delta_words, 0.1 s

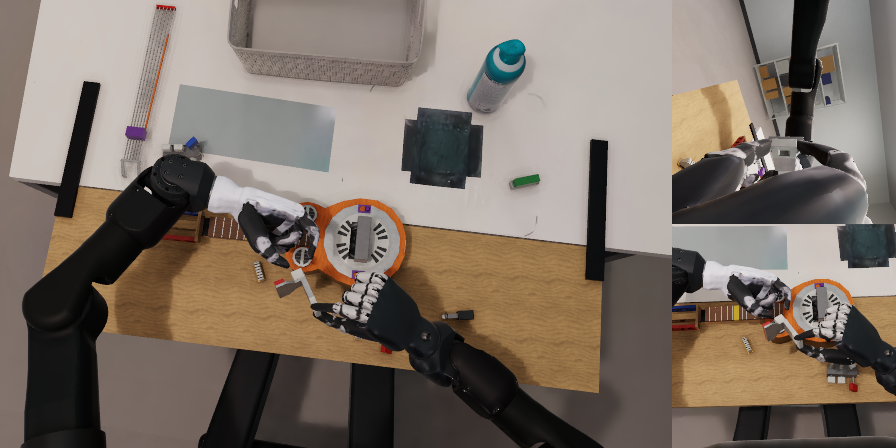R -25 806 47, -99 9 8, -7 -96 25, 21, tips -16 95 167, -16 142 177, -33 104 137, -39 104 115, -53 104 115. L -56 831 125, 37 -48 -80, 93 26 28, 31, tips 42 106 148, 42 164 146, 50 116 106, 63 116 91, 86 113 82. Camera 1038, 0 98 20, 100 0 0

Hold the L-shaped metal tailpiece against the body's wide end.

R right 1 up 1 away 1 tipleft 1 close 21t500500500i500500500 L left 1 up 2 tipaway 1 close 2t500501500i500499500l500500500
